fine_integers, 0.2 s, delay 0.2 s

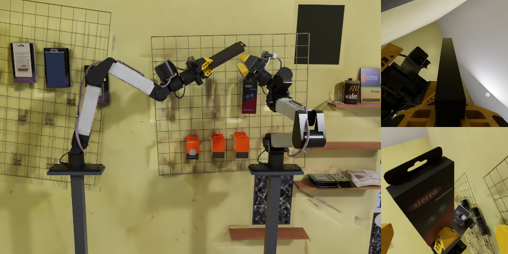R 83 -260 623, 24 79 56, 94 -5 -34, 93. L 77 -135 615, 7 -87 49, -40 43 81, 11. Camera -1370 -4 667, 98 -4 -21, -3 -100 1
8330,-26034,62309,-9693,-4399,-13245,9304,7698,-13515,61543,10518,-1558,4146,1088

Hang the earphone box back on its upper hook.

7778,-26328,64034,-9196,-4587,-14053,9400,7733,-13506,61457,10399,2217,-2556,330
